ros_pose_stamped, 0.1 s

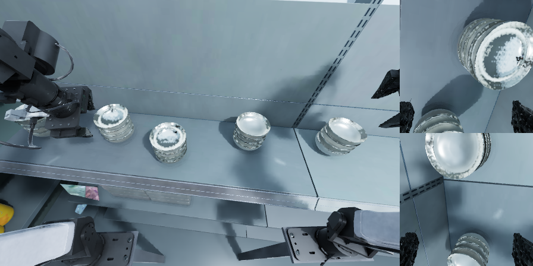R 240 -409 277, 34 -6 -94, -92 17 -34, 80. L 275 335 205, 37 3 -93, 92 9 37, 80. Camera -35 44 527, 64 -3 -77, -3 -100 2
right_pose: {position: {x: 0.2396, y: -0.4087, z: 0.2772}, orientation: {x: -0.630, y: 0.757, z: -0.133, w: 0.113}}
right_gripper: {position: 0.0796}
left_pose: {position: {x: 0.2751, y: 0.3354, z: 0.2053}, orientation: {x: 0.660, y: 0.727, z: 0.139, w: 0.129}}
left_gripper: {position: 0.0796}

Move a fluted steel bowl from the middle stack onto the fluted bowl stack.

right_pose: {position: {x: 0.2397, y: -0.4088, z: 0.2774}, orientation: {x: -0.630, y: 0.757, z: -0.134, w: 0.113}}
left_pose: {position: {x: 0.2663, y: 0.3346, z: 0.2066}, orientation: {x: 0.661, y: 0.728, z: 0.134, w: 0.123}}
left_gripper: {position: 0.0795}
